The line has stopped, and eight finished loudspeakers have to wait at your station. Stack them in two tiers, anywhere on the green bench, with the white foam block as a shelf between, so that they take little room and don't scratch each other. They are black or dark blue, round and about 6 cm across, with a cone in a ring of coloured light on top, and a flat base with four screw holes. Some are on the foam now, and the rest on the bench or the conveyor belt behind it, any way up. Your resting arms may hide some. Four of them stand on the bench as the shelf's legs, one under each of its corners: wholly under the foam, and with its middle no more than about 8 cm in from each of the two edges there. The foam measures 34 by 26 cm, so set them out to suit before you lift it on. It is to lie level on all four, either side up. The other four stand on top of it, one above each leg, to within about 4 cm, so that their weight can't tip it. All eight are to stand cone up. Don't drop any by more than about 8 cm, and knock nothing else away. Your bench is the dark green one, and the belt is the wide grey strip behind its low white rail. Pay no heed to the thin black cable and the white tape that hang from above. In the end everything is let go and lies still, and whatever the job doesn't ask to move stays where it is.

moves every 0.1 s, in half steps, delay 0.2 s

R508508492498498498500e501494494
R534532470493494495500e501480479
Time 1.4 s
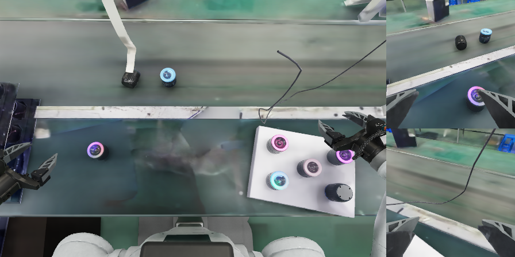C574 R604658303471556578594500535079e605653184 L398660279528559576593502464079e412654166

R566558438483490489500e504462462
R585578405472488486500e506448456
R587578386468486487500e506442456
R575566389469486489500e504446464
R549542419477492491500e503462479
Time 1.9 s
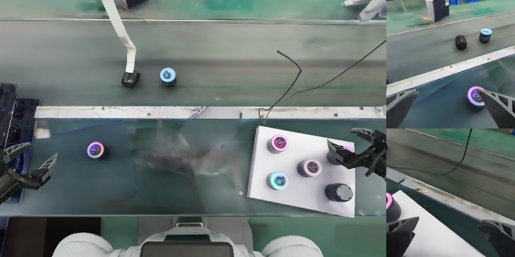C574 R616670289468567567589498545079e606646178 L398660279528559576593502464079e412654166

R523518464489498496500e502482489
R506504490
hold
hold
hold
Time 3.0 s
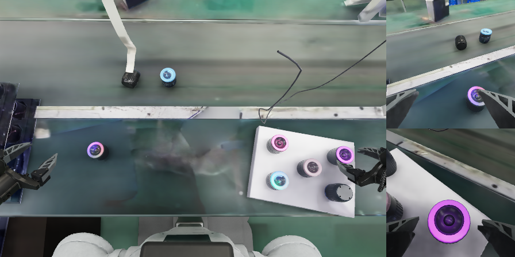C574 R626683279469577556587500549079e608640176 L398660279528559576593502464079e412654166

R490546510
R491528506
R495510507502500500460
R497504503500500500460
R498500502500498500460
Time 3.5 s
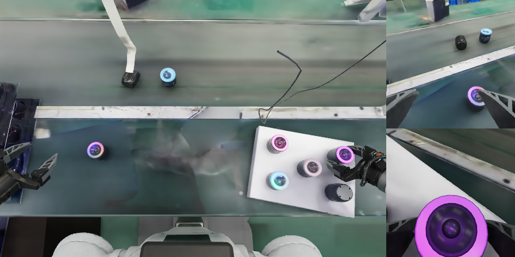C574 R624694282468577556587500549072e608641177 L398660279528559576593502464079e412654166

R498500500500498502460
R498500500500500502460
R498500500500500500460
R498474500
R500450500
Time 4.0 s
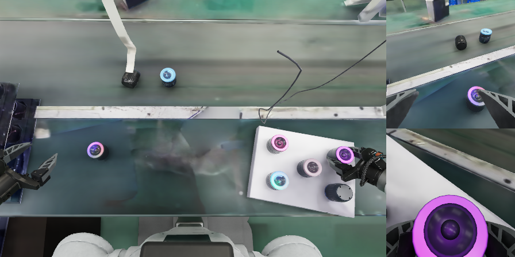C574 R624694282468577555587500550057e609641178 L398660279528559576593502464079e412654166

R503436503
R500434502
R500460502
R500486502
hold
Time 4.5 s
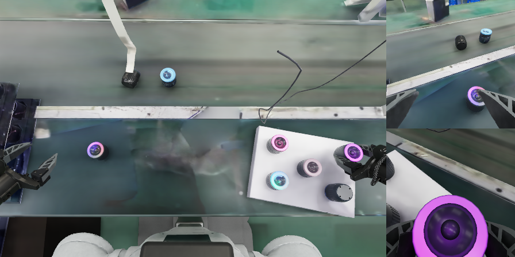C574 R624682282468577555587500550057e609639178 L398660279528559576593502464079e412654166

hold
R497498503e500500500
R491494512502496500490e506496507
R481488525504490499490e514488517
R472484537504484499490e521482528
R464484547503478497490e527474539
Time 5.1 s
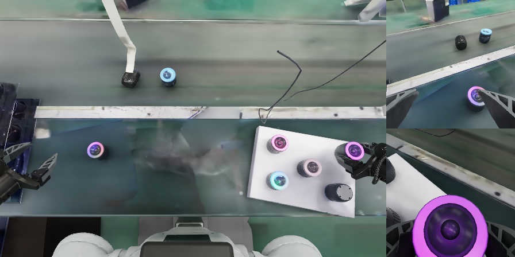C574 R623681284467576556586499551057e611638179 L398660279528559576593502464079e412654166

R453482556503476497490e531468548
R442480562503472497490e533464556
R431478567503468497490e532458567
R419478570503466497490e529452575
R407478568503464497490e525448583
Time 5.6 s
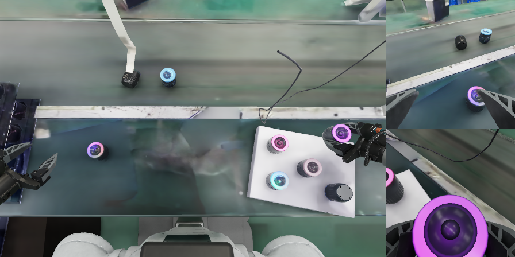C574 R611675298457575551573496568057e617630190 L398660279528559576593502464079e412654166

R396484565503464497490e519444592
R387486563502462498490e512440598
R377492555500460498490e502438608
R372496550500462498490e490440611
R363502539498462500490e479438614
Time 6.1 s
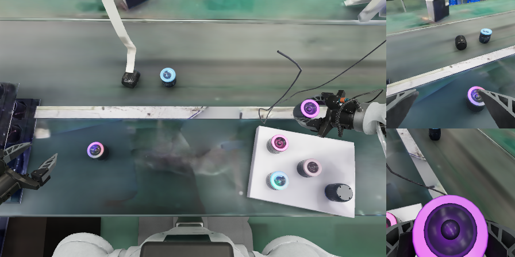C574 R585670315443574537547492588057e622617213 L398660279528559576593502464079e412654166

R364500533498464498490e466434614
R360504526498464498490e452438613
R358514514496466499490e439442612
R360522505495468497490e428448607
R362530496495470497490e416452601
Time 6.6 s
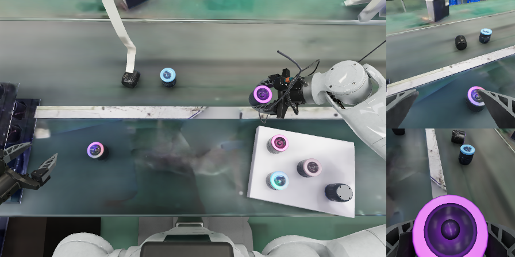C574 R549670323433573516517494598057e614601241 L398660279528559576593502464079e412654166

R366532487493472497490e408458593
R372538480493474495490e400464584
R376540477495476497490e394468573
R383542473497478497490e391474562
R392546469499480494490e389480552
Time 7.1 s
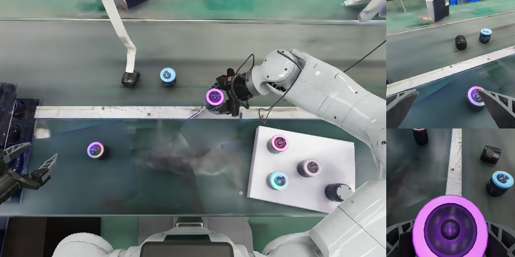C574 R513676321432573496493499600057e592590264 L398660279528559576593502464079e412654166

R398546466499482494490e388486542
R406544464499484496490e393492533
R414542464499486496490e397496523
R424542464499486496490e403500516
R430540465501488496490e410502510
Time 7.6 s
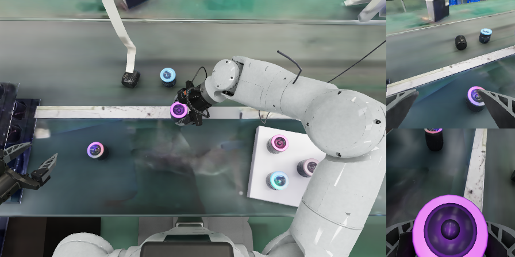C574 R486686313435575485477501597057e565586275 L398660279528559576593502464079e412654166

R439536467502490498490e419504504
R448530471502490498490e430504499
R460526476503492497490e442506499
R465520481502494500490e454506496
R476514485e467504497
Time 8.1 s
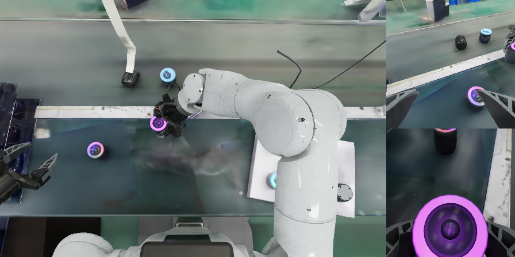C574 R470695305439576479469501595057e545587277 L398660279528559576593502464079e412654166

R486510493502498500490e481504498
R496504499e494502499
hold
hold
hold
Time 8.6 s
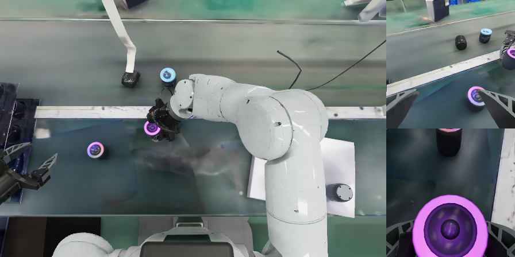C574 R466697302439577479467500594057e539588277 L398660279528559576593502464079e412654166

hold
R500522500
R500542500
R500538498
R500522498
R498508502500500500522
R500504502500500498522
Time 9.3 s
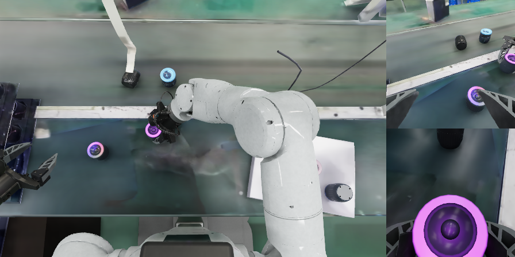C574 R466703302439576479466500594057e538591278 L398660279528559576593502464079e412654166

R500500502500500500518
R500500500
hold
hold
hold
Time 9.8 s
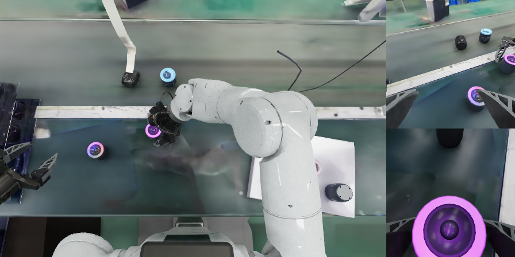C574 R466704302439576479466500594078e538591278 L398660279528559576593502464079e412654166

R507470503
R513436505
R515414511
R515414511
R514416509
R512414509
R506446507
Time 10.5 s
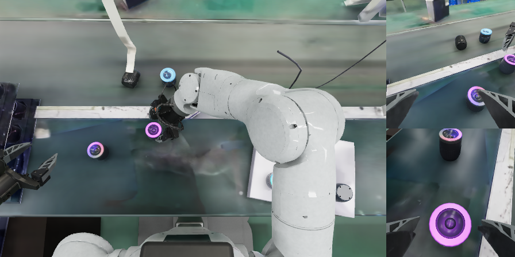C574 R470689303440577478466500594078e542582275 L398660279528559576593502464079e412654166

R499478504
R499498496
R498498498
hold
hold
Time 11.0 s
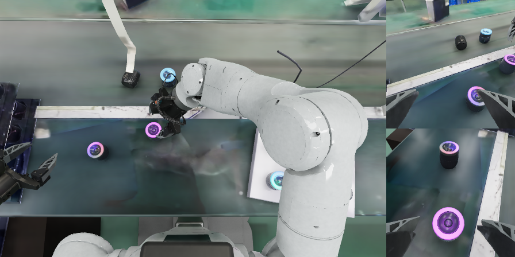C574 R471680304439577479466500594078e546576272 L398660279528559576593502464079e412654166

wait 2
R519496510502500498500e508496498
R572492535509500494500e529486491
R648488563516502488500e560472482
R714482568517504484500e588462470
R755476549516506482500e605460456
R778476515513508483500e616462441
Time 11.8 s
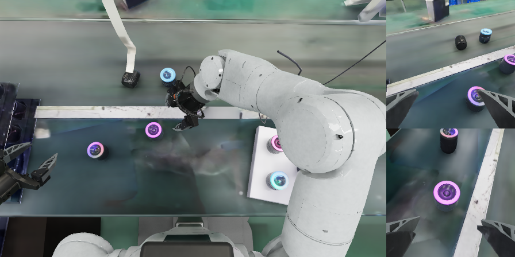C574 R491678311444581483465495594078e553573269 L398660279528559576593502464079e412654166

R776482468503506487500e619470430
R749496429496506491500e617484426
R705508402491504496500e604496427
R654516391488502503500e587504433
R603518405491500504500e566508446
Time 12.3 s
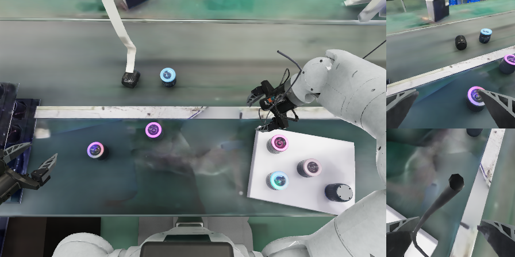C574 R556675306455588488466495594078e580566255 L398660279528559576593502464079e412654166

R557512436493500504500e539506464
R519504473e515502486
R505502493
hold
hold
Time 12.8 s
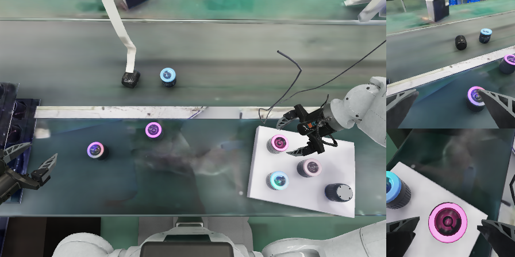C574 R575678290453587483466500594078e593567245 L398660279528559576593502464079e412654166

hold
R495530495
R490558494
R485572489
R485574489e521542522
R490546490e520530508
R492522494
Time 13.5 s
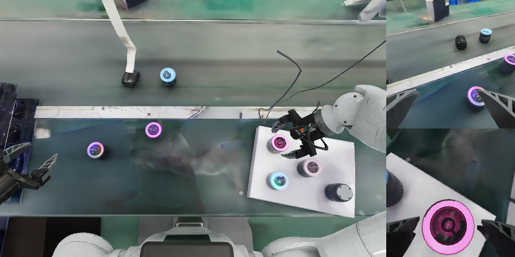C574 R574688290453587483466500594078e594571249 L398660279528559576593502464079e412654166

R496516499
R498514498500500500460
R498506500500500500460
R498502502500500500460
R500502500500500500460
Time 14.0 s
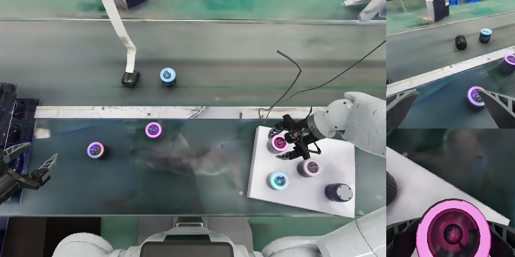C574 R573694288453586483466500594061e597576250 L398660279528559576593502464079e412654166

R500502500500500500460
R500500500500500500460
R500476500
R500450500
R499436504
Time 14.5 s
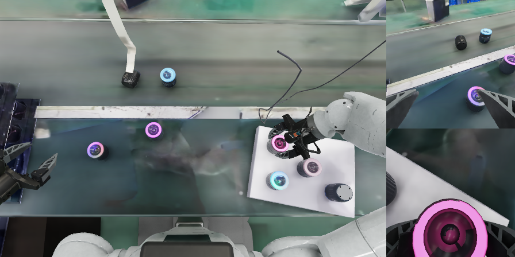C574 R572693288453586483466500594058e597575250 L398660279528559576593502464079e412654166

R501434504
R500460502
R501484504
Re506502492
Re507502494
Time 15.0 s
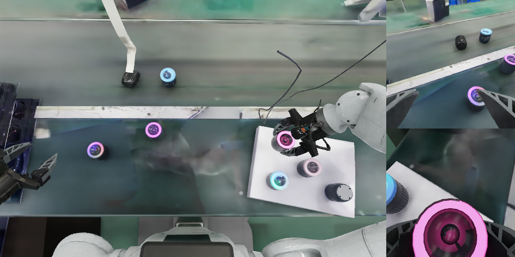C574 R572682289453586483466500594058e595569244 L398660279528559576593502464079e412654166

hold
hold
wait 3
R493500506502500498490e495498503
R474498522503496495490e479492517
R444494543506490490490e458488534
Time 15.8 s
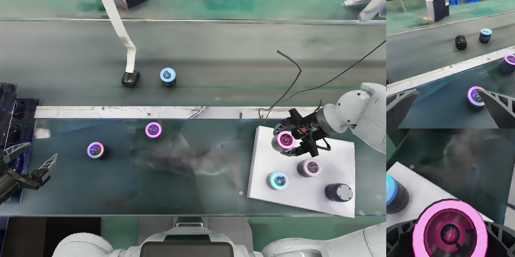C574 R572681289453587483466500594058e594569245 L398660279528559576593502464079e412654166

R410498557508486488490e438488551
R374504557508480490490e418490564
R338518545506476490490e401500572
R306532521505472493490e390510574
R279546484500466498490e381522570
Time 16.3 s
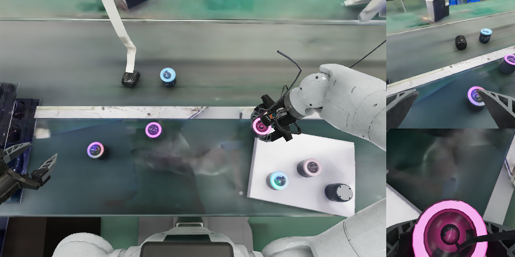C574 R551681301462591485456497590058e581567254 L398660279528559576593502464079e412654166

R268556444496466501490e375534565
R270560407493466504490e379542552
R287556374487468507490e386548540
R312548358485472507490e398548529
R350534362487476507490e416544517
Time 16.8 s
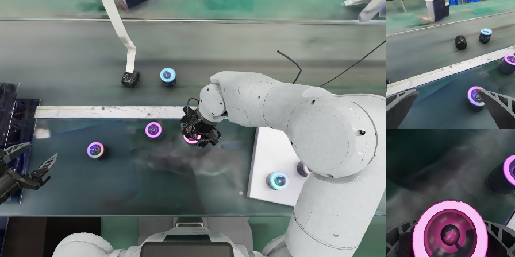C574 R496692291467591475434497575058e552572269 L398660279528559576593502464079e412654166

R390522384489482507490e437534510
R438512426491490504490e462522505
R476506468497496503490e486510503
R495502495
hold
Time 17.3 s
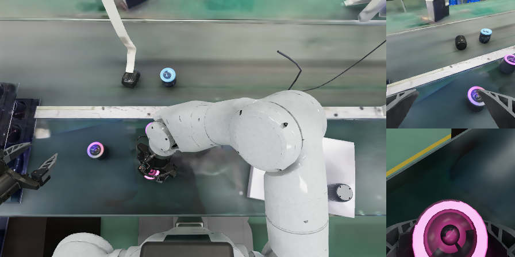C574 R468699265468587462424500565058e535581273 L398660279528559576593502464079e412654166

hold
hold
R498516500
R500534498
R502532500
R502520500
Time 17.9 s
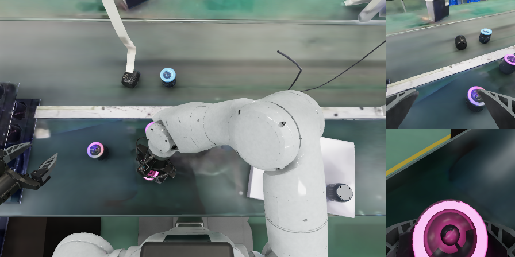C574 R467700265467587462424499564058e535582273 L398660279528559576593502464079e412654166

R500510502500500500522e508516508
R500506500500500500522e510512508
R498500498498500500518
hold
hold
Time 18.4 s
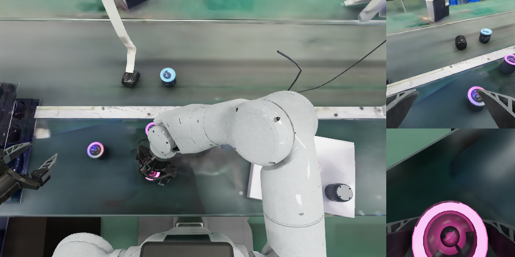C574 R467704265468587462423500564076e535585275 L398660279528559576593502464079e412654166

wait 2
R503468503
R506436507
R505418515
R507418515
R507418513
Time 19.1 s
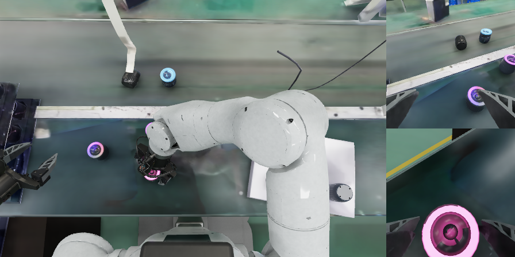C574 R468696265468586461423500564078e538581273 L398660279528559576593502464079e412654166

R507418513
R504452509
R501484504
hold
hold
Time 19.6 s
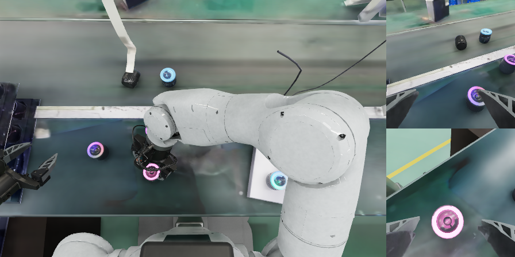C574 R469680268468587462423500564078e544571268 L398660279528559576593502464079e412654166

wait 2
R512498509e507496496
R545494537506500499500e525486492
R598490570513500495500e551474482
R647482590517502492500e577466470
R686474589514502491500e597462457
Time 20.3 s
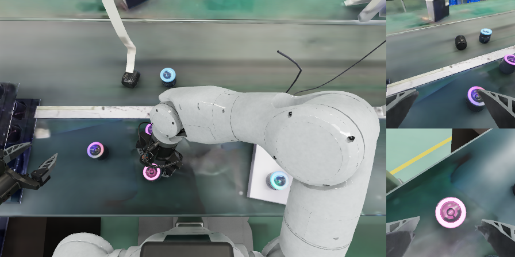C574 R476679272469588464423498563078e548570266 L398660279528559576593502464079e412654166

R717470572512502489500e610466444
R733470540508502490500e619472430
R731476499501500494500e623484419
R714486460496498499500e620498413
R687500429490494502500e612512413
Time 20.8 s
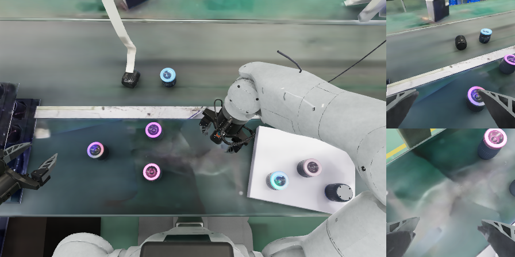C574 R527673287477593472421499561078e573563254 L398660279528559576593502464079e412654166

R649510409487492505500e598526418
R612520405486490509500e586534427
R578524410486488511500e568536439
R550520429490490510500e548530456
R525512457494494508500e527518473
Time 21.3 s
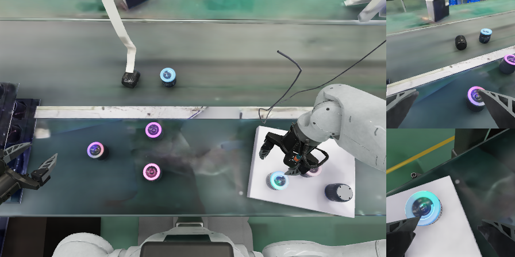C574 R567675268477589461415501553078e598566235 L398660279528559576593502464079e412654166

R509506484e512508489
R503502495
hold
hold
hold
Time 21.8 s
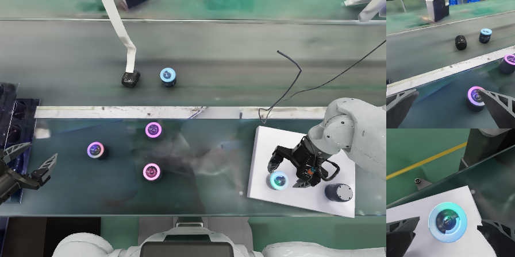C574 R571677261475586457413500550078e604571230 L398660279528559576593502464079e412654166

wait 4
R499530494
R496558491
R488572484
R488572484e536564512
R491544488e527546502
R492522492
R496516499
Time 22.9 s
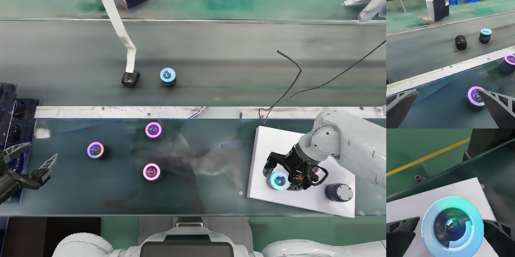C574 R571691258475587457413500550078e610580233 L398660279528559576593502464079e412654166

R496512499500502500460
R498504500500502500460
R498500500500500500460
R500500500500500500460
R500500500500500500460
